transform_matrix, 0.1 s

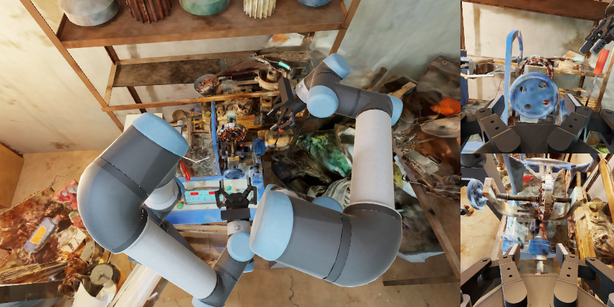R 338 -179 266, 1 51 -86, 100 4 3, 52. L 159 -30 170, 100 1 0, 1 -99 13, 85. Camera -200 -5 1027, 48 -1 -88, -6 -100 -1
right matrix: -0.053 0.999 0.006 0.338 0.859 0.042 0.510 -0.179 0.509 0.032 -0.860 0.266; gripper: 0.052
left matrix: -0.003 0.007 1.000 0.159 0.129 -0.992 0.007 -0.030 0.992 0.129 0.003 0.170; gripper: 0.085

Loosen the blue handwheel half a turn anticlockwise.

right matrix: -0.035 0.999 0.010 0.344 0.889 0.026 0.458 -0.165 0.457 0.024 -0.889 0.265
left matrix: -0.004 0.007 1.000 0.164 0.004 -1.000 0.007 -0.029 1.000 0.004 0.004 0.170
